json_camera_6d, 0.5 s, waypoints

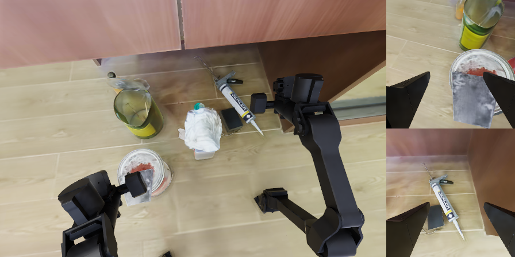R 272 -114 622, -4 -47 88, 100 -6 1, 86. L -236 158 534, -25 -27 93, 92 -36 15, 86. Camera 828, -1 -35 -94
{"right": {"position": [0.272, -0.114, 0.622], "rotation": [-0.053, -0.883, -0.467, 0.998, -0.064, 0.009], "gripper": 0.086}, "left": {"position": [-0.236, 0.158, 0.534], "rotation": [-0.294, -0.895, -0.336, 0.922, -0.359, 0.149], "gripper": 0.086}}

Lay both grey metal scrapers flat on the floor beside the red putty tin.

{"right": {"position": [0.274, -0.114, 0.623], "rotation": [-0.051, -0.884, -0.464, 0.998, -0.062, 0.007], "gripper": 0.086}, "left": {"position": [-0.169, 0.240, 0.533], "rotation": [-0.209, -0.971, 0.117, 0.976, -0.201, 0.079], "gripper": 0.086}}
